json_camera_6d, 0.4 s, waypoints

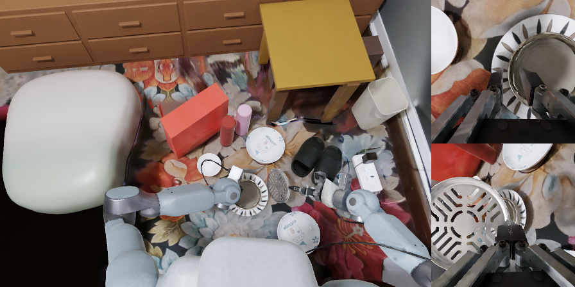R 298 175 1279, -61 -7 79, 77 19 61, 1. L 78 181 1403, 13 5 99, 91 38 -14, 23. Camera 1453, 1 -36 -93
{"right": {"position": [0.298, 0.175, 1.279], "rotation": [0.190, -0.979, 0.067, 0.766, 0.191, 0.614], "gripper": 0.001}, "left": {"position": [0.078, 0.181, 1.403], "rotation": [0.383, -0.924, -0.007, 0.914, 0.380, -0.143], "gripper": 0.023}}

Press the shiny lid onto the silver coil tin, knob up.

{"right": {"position": [0.243, 0.173, 1.275], "rotation": [0.274, -0.954, 0.123, 0.586, 0.267, 0.765], "gripper": 0.000}, "left": {"position": [0.009, 0.184, 1.325], "rotation": [0.172, -0.985, -0.007, 0.853, 0.152, -0.499], "gripper": 0.025}}
